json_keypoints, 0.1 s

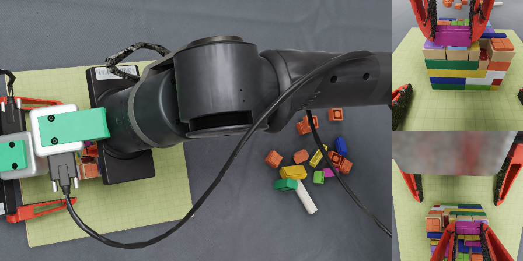R 371 32 71, -2 20 -98, 99 13 0, 22. L 356 58 9, 10 -93 -34, -99 -11 0, 98. Camera 303 190 704, 10 -39 -91, -5 -92 39
{"right": {"points": [373.4, 8.1, 189.1, 349.8, 28.8, 71.4, 391.7, 34.3, 71.5]}, "left": {"points": [343.8, 169.7, 50.5, 297.6, 51.1, 9.4, 414.9, 64.1, 9.5]}}

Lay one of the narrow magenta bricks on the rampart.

{"right": {"points": [374.5, 9.9, 187.1, 361.9, 32.8, 69.5, 381.7, 35.5, 69.6]}, "left": {"points": [341.5, 171.2, 45.1, 295.8, 52.8, 2.9, 413.1, 66.4, 2.8]}}
